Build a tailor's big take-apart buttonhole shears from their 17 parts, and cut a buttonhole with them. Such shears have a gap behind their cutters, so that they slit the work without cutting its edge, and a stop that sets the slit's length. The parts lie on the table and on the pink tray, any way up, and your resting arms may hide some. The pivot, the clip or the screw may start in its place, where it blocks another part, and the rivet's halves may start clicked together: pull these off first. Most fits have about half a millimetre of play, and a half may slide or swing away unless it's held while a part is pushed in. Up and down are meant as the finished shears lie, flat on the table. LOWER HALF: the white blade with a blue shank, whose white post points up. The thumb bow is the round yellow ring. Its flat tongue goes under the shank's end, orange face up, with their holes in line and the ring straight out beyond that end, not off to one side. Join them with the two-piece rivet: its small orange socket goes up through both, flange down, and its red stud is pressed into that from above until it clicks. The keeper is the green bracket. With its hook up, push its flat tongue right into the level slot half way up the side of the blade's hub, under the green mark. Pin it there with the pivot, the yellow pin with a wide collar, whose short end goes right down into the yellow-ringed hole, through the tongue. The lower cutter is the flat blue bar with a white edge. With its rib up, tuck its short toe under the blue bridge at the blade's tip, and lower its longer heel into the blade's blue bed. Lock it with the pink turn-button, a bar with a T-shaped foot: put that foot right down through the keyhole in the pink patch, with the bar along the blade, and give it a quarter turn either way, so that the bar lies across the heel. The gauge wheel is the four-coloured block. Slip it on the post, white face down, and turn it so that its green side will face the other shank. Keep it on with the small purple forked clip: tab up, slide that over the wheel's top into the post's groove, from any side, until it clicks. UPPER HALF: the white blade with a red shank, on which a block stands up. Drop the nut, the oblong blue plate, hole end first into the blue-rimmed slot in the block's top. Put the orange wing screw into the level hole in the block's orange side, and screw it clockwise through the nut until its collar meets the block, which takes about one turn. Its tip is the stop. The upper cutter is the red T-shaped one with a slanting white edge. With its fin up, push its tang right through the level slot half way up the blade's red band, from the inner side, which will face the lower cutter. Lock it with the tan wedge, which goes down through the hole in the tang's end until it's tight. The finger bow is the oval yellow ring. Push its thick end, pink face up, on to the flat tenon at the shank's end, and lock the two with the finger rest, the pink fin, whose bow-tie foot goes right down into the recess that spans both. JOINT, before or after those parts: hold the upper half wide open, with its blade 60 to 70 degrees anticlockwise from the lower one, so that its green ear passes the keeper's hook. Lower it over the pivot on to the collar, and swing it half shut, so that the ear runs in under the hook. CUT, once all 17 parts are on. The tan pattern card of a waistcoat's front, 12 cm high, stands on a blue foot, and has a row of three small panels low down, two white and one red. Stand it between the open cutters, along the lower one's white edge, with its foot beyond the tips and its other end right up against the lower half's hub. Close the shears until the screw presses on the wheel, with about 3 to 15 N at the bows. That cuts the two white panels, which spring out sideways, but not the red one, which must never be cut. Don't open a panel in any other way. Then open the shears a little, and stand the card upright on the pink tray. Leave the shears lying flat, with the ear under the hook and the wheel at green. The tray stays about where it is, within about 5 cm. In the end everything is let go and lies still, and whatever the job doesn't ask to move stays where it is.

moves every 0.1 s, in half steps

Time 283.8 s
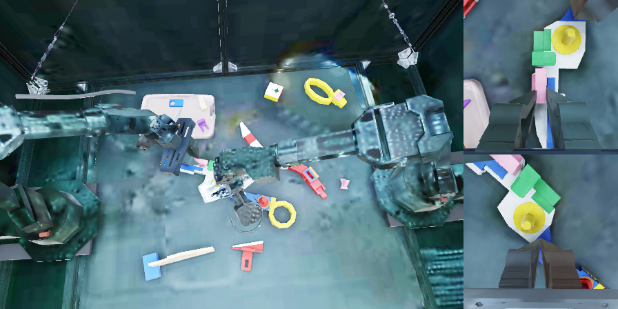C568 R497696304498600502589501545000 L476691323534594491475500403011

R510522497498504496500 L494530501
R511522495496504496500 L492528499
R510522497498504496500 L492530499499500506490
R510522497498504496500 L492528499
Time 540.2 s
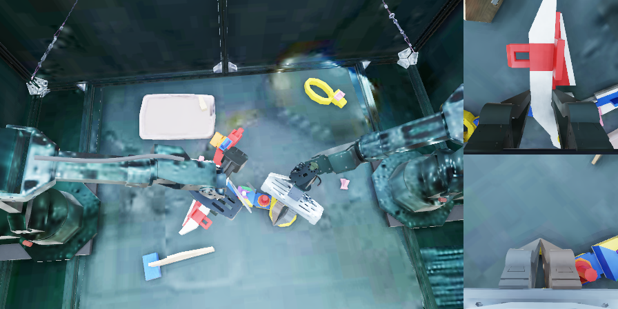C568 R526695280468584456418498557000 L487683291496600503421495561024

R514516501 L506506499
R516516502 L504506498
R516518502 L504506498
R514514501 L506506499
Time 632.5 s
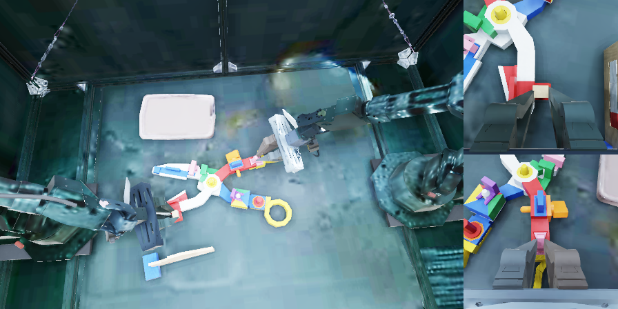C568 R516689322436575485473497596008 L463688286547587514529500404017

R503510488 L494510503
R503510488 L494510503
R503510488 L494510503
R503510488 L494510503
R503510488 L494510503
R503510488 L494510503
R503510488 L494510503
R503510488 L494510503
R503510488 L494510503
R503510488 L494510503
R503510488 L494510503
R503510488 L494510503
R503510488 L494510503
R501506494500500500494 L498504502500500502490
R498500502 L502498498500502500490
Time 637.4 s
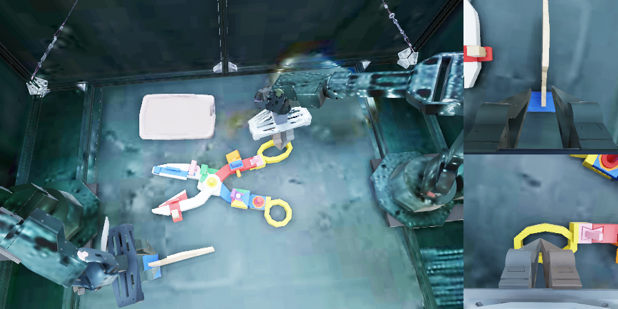C568 R532688330509597478405502470000 L456677259533594508526499403028

R480484502501500506500
R481484504501500506500
R481484504501500506500
R481484504503500506500
R481484504503500506500
R481484504501500508500
R482484502501500506500
R482484502501500506500
R481484504501500506500
R481484504501502506500 L516484502
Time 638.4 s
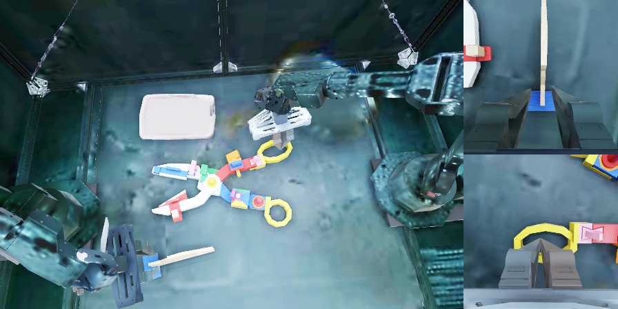C568 R532689330509597478405502470000 L456676258533594508525499403028

R482484502501500506500 L530468503
R482484502501500506500 L530488503
R482484502501500506500 L519518506
R482484502501500506500 L510524503
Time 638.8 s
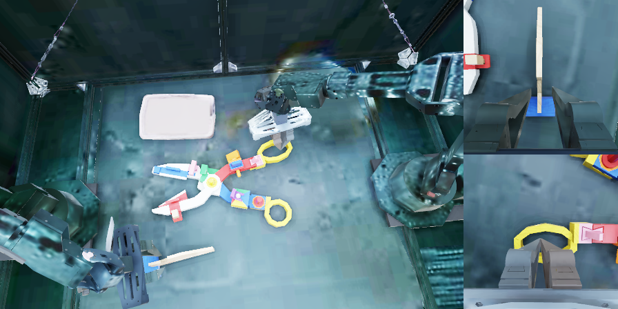C568 R532689330510597478405502470000 L460675258533594507524499403028

R481484504501502506500 L504528504
R481484504501502506500 L501532508
R481484504501500506500 L501532508
R482484502501500506500 L501526508
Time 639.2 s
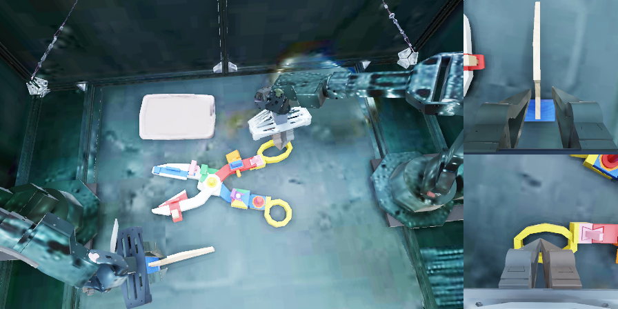C568 R532689330510597478405502470000 L460679257534594507524498403028

R482484502501500506500 L499520508
R479484504501502506500 L499518508
R479484504501502506500 L499520508
R481484504501500508500 L499522506
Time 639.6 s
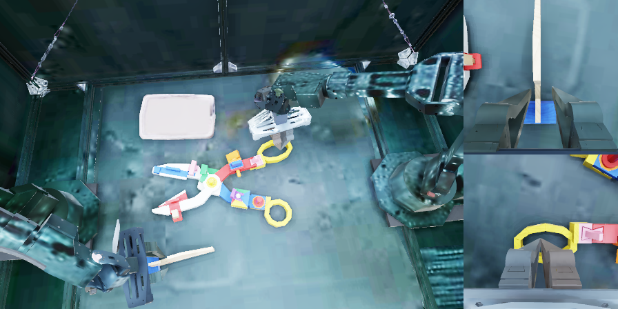C568 R532689330510597478405502470000 L460682258534594507524498403028

R481484504501500508500 L499522506
R481484504503502506500 L501516506
R483484504503502506500 L499510506
R483484504501500506500 L499506508
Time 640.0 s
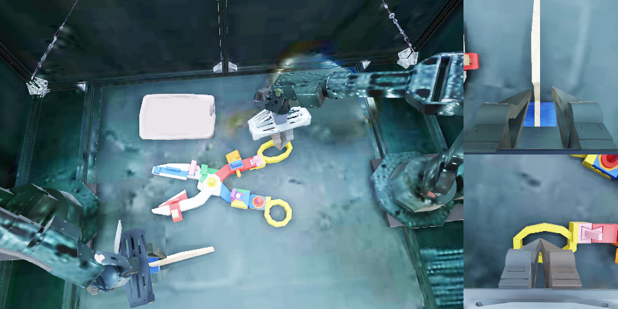C568 R532689330509597478405502470000 L460684257534594507524498403028

R484482502501500506500 L499506508
R482482502501500506500 L499504508
R482484502501500506500 L499504508
R483484504501502506500 L499504508
R481484504503502506500 L499504508
R481484504503500506500 L499504508
R481482504501500506500 L499504506
R482482502501500506500
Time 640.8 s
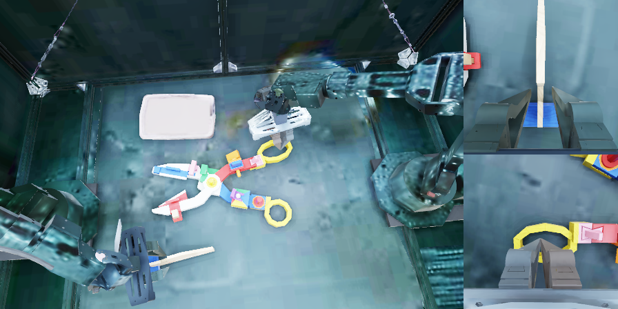C568 R532689330510597478405502470000 L460684258533594507525499403028

R482484502501502506500
R481484504501502506500
R482484502501500506500 L500502502500500500472
R482484502501500506500 L500502502500500500472
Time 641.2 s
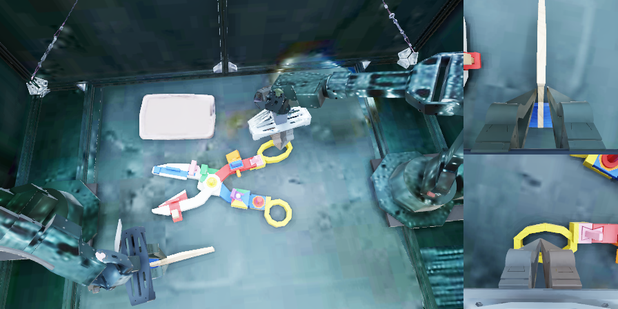C568 R532689330510597478405502470000 L460685258533594507525499403011

R482484502501500506500 L500500500500500500485
R481484504501502506500 L500500500500500500495
R481484504501502506500 L500500500500500500495
R486486503501500506500 L498502500500500500495
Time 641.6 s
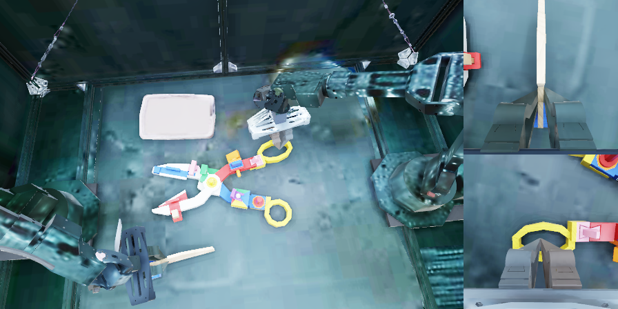C568 R531688330509597478405502470000 L460685258533594507525499403006

R488488503
R488488501
R488488501
R488488501
R488488501
R488488503
R488488501
R490488501
R492488501
R492488501
R490490501
R490490503
R492488501
R490488503 L504474500498492500495
R490488503 L506448503494486499495
R490488501 L519424514482448498495
R492488501 L534408524471414493495
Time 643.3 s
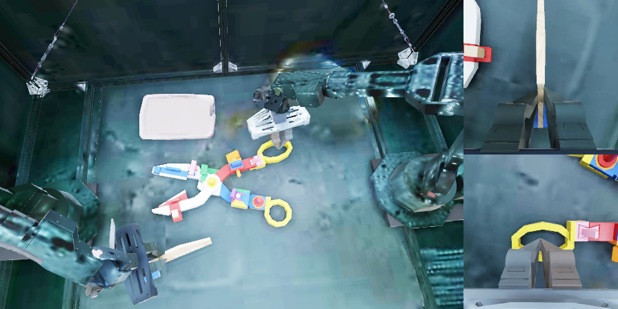C568 R531688330508597478405501470000 L460678260531595509544494410006

R492488501 L537412534465392492495
R492490501 L535418536463388492495
R492490501 L530426537463386492495
R494492501 L526432537463384490495
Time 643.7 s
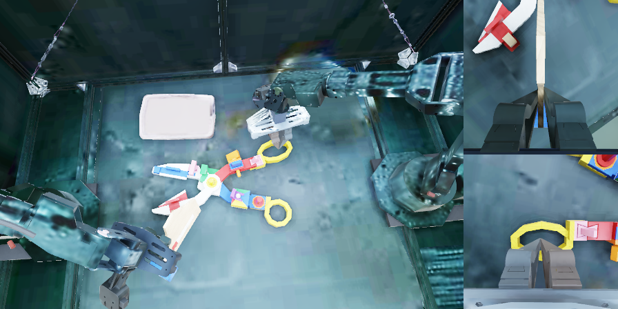C568 R531688330508597478405501470000 L464667267526596509591479465006

R494492499 L522436538465384490495
R494492501 L520438538465384490495
R494492501 L518444538465384490495
R494492501 L516448538467384489495
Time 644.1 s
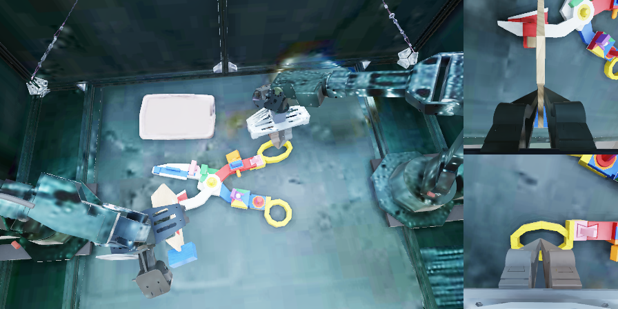C568 R530688330508597478405501470000 L466661274522597509588476541006

R494492501 L512452539467386489495
R494492499 L510454539467386489495
R496494500 L508456541467384489495
R496494500 L506460541469384489495
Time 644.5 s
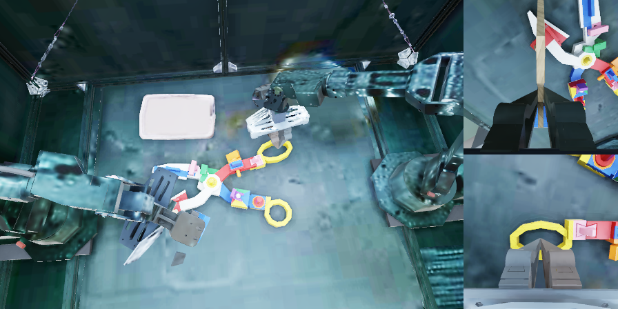C568 R530687330508597478405501470000 L466657281519598506534488593006

R498494500 L504466541469384489495
R496494500 L500470540469384491495
R496494500 L496472542469384491495
R498494500 L496474544471384489495
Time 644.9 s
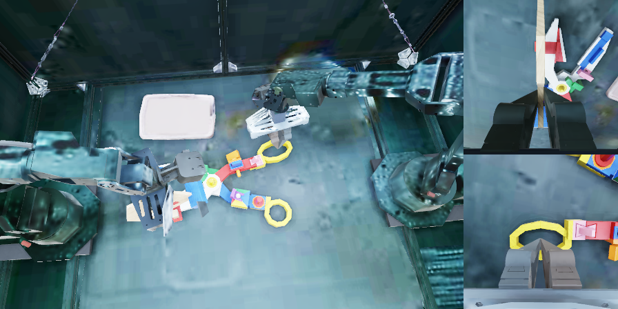C568 R530687330508597478405501470000 L465655288518598502460506592006

R498494502 L492480541471386491495
R498494502 L488486543469386491495
R498494502 L484494543469386493495
R498494502 L480498542469384493495
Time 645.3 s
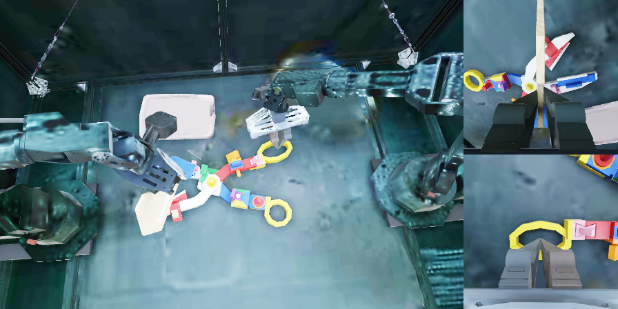C568 R530687330507597478405500470000 L463655295520598498409520537006

R500496500 L476504542468384495495
R500496500 L476508542468386495495
L471514543468386495495
L470518541466386495495
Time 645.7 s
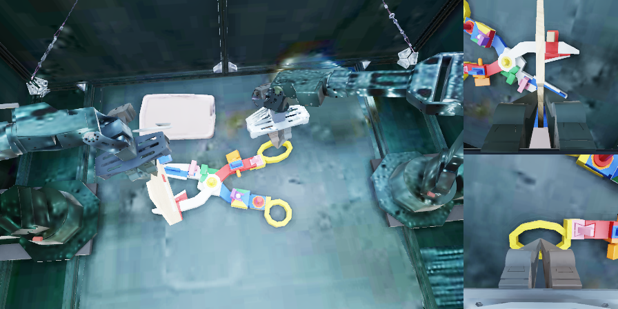C568 R530687330507597478405500470000 L457658303524597495410520462006

L466526541466386495495
L462532540466386495495
L460544538466392495495
L460554536466396495495
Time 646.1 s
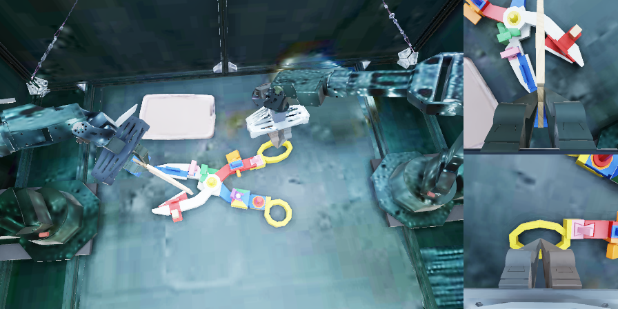C568 R530687330507597478405500470000 L449666310529595493458506409006

L471556525476430496495
L484552514488462495495
L497532506494486497495
L502512504498494498495
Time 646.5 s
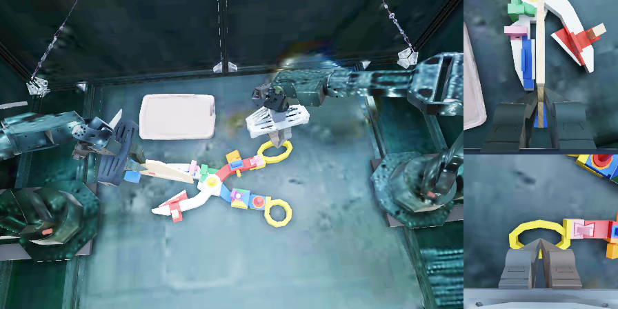C568 R530687330507597478405500470000 L446674313533594493481499402006

L502502502
hold
L504498502
L504496502
L504496502
L504498502
L504496502
L504498502
L504496502
L504496502
L504496502
L504506502
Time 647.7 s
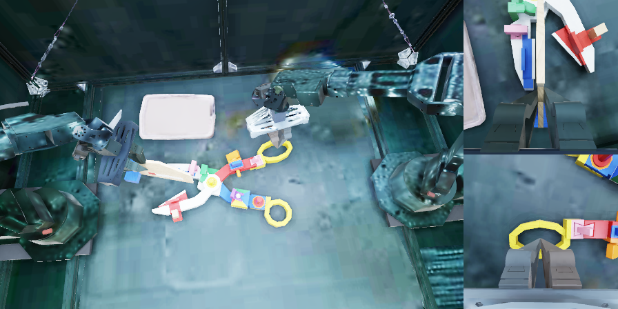C568 R530687330507597478405500470000 L446675313533594493482499402006

L504516500
L504524500
L502528500
L504518500
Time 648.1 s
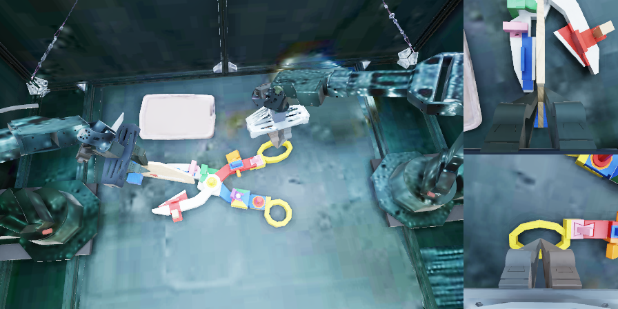C568 R530687330507597478405500470000 L446679313533594493483499401006

L502516500
L504516500
L504516500500504502495
L502516498
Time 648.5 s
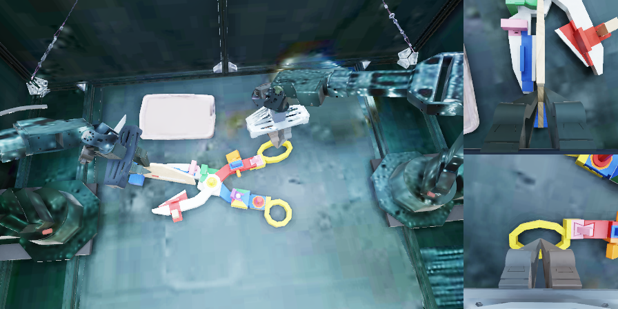C568 R530687330507597478405500470000 L446681313533594493483499401006

L502516498
L504516500
L504512498
L502506498
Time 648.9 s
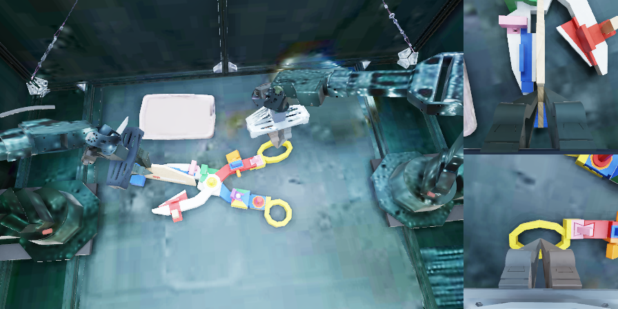C568 R530687330507597478405500470000 L447684313532594493483498402006

hold
hold
hold
hold
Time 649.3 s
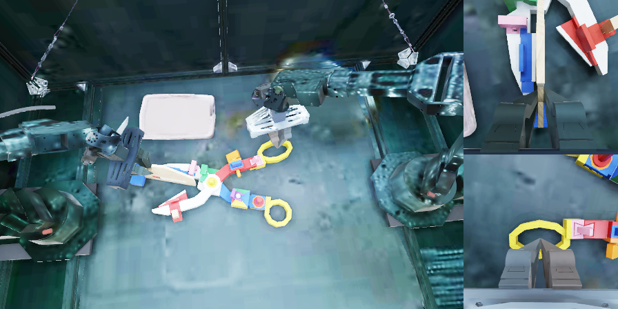C568 R530687330507597478405500470000 L447684313532594493482499402006

hold
hold
hold
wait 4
L498498500502500498495
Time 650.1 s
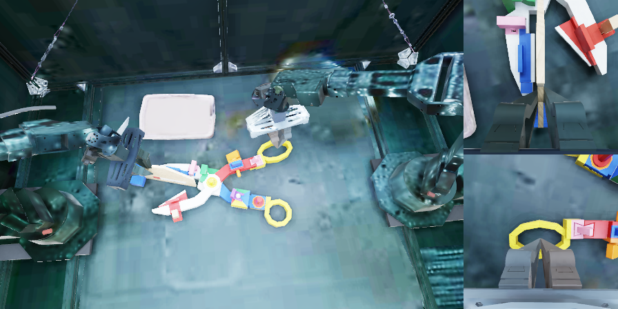C568 R530687330507597478405500470000 L447684313532594493482499402006

L498502500
L498504500
L504504502
L507502507
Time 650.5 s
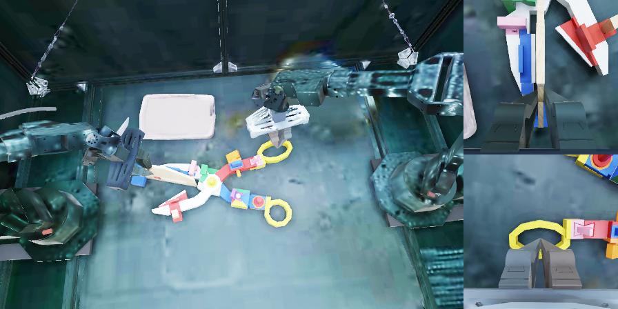C568 R530687330507597478405500470000 L447685313533594493481500402006

L511500509
L515500510
L517498510
L513500507
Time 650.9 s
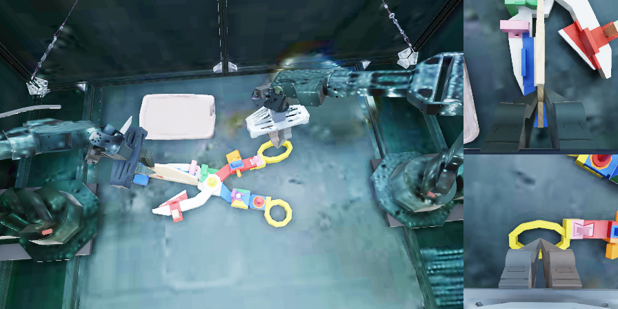C568 R530687330507597478405500470000 L449685314533594493481499402006

L510500505
L506498505
L506498505
L506498505
L506500503
L506500503
L506500503
L506500503
L506500503
L504500502
L506498505
L506500503
L506500503
R502512502 L506500503500500500514
R504524504 L506500503500500500512
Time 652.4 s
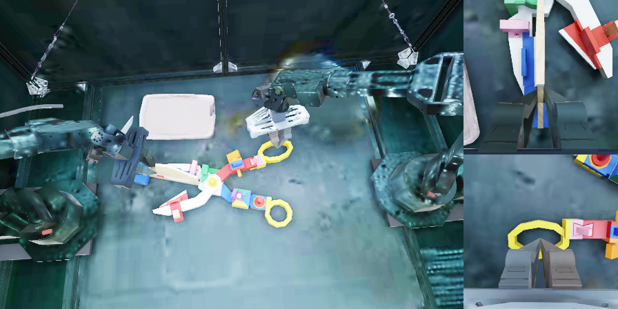C568 R530687330506597478405499470000 L449685314532594493481499402012

R506532503498500498500 L506498503500498498509
R506536503 L506496505
R506530503 L501476506
R504520502 L497458506
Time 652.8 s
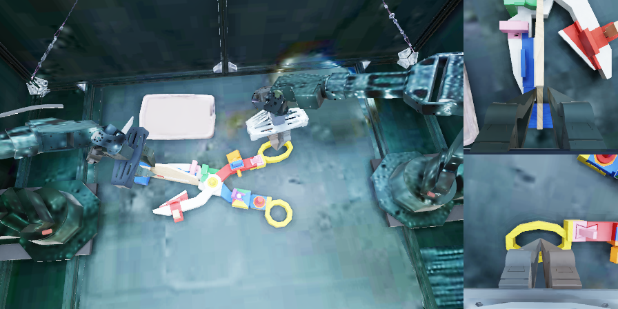C568 R530690330506597478405499469000 L449685314533594493481499402016

R504514502 L499434506
R504512502 L501420508
R506512503 L510412505504500500500
R504512502 L518410502504502500500
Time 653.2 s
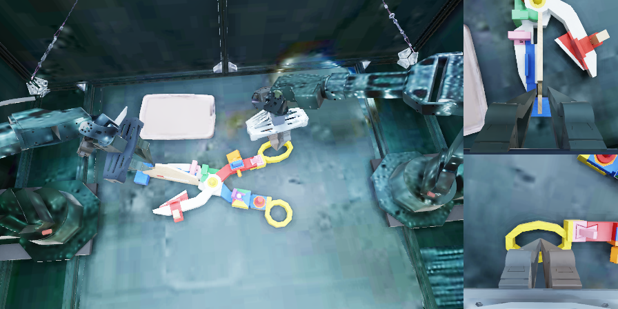C568 R530690330506597478405499469000 L449673314532594493481499402016

R504514502 L524412496506506501500
R504512502 L543432488510512503500
R504512502 L562452480512516505500
R504512502 L575466474513518507500
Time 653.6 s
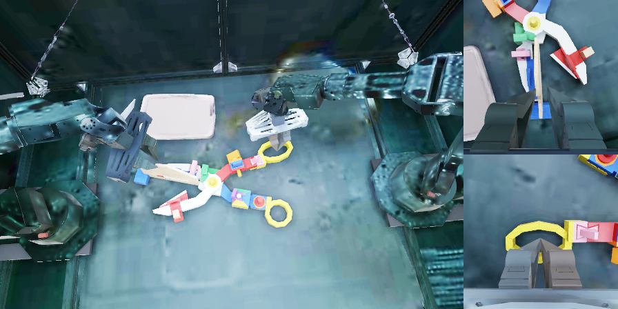C568 R530691330507597478405499469000 L457662311529596495473503404016

R504508502 L556476482510514505500
R502506502 L558486484510514503483
R504504502 L566492485512514503483
R502504502 L579492476514516503494
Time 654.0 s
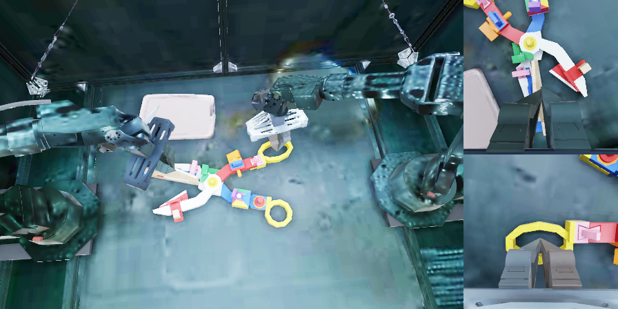C568 R530691330507597478405500469000 L468661306525597498464507407000

L564492480512512503500
L564496482512512501500
L568500483514514501500
L579502476516518502500
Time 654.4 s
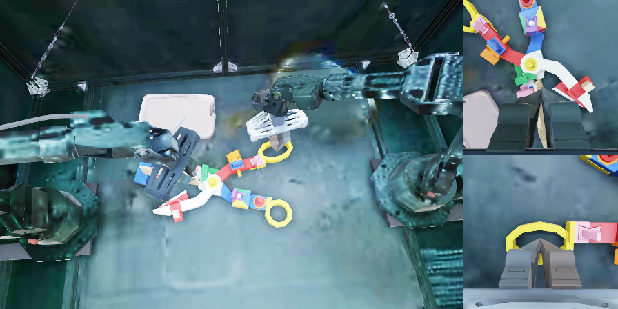C568 R530692330507597478405500469000 L479662302522598502455512412000

L562498480512514499500
L562500482510512497500
L570504483512512497500
L578510480514514499500
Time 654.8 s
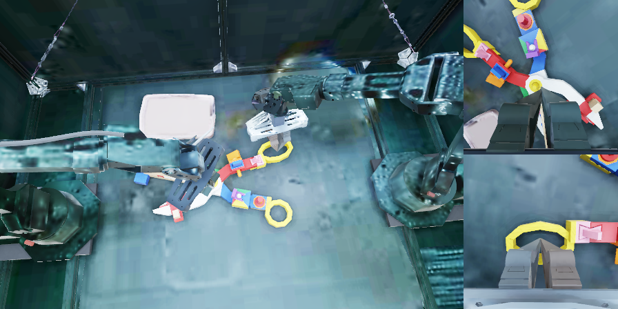C568 R530692330507597477405500470000 L489665298521598506448516416000

L562504480512512497500
L560506482512512497500
L568510483513514495500
L577514478513516495500
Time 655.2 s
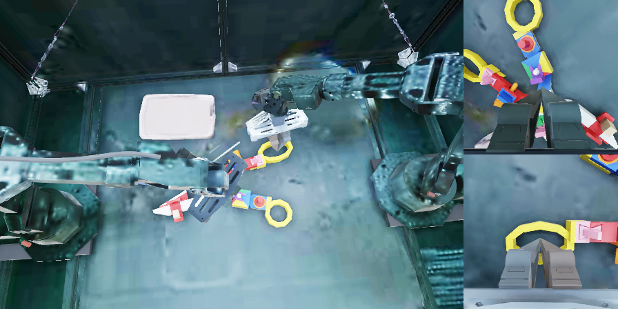C568 R530692330507597477405500470000 L501670293520597511439521424000

L560506482511512495500
L560508484511512493500
L566514485513514493500
L572520479513516493500
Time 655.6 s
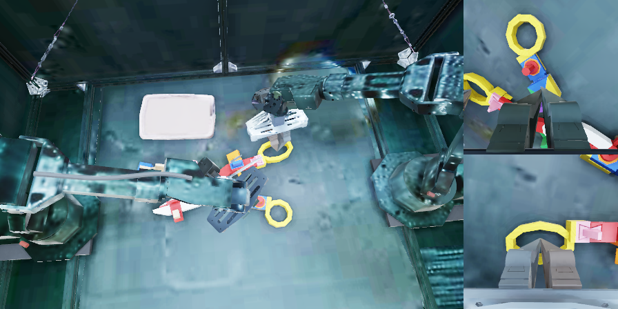C568 R530692330507597477405500470000 L511676289522596515433526431000

L558510482511514493500
L556512484509514493500
L562520486511514491500
L566528483513516491500
